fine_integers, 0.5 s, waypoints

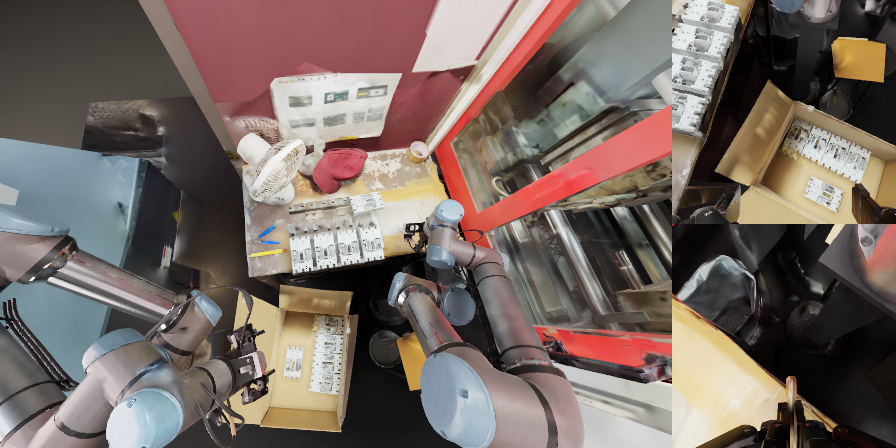R 234 -459 54, -11 -9 -99, -60 80 -1, 6. L -8 131 292, 6 -35 -93, -98 -18 0, 88. Camera 76 -3 974, 31 -14 -94, -17 -98 8
23436,-45907,5407,9430,-28578,817,617,-787,13123,29196,22106,-18418,4110,8759

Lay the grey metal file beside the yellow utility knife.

23692,-36715,19292,11359,-27838,986,18,-790,13116,29185,22105,-18414,4117,8759
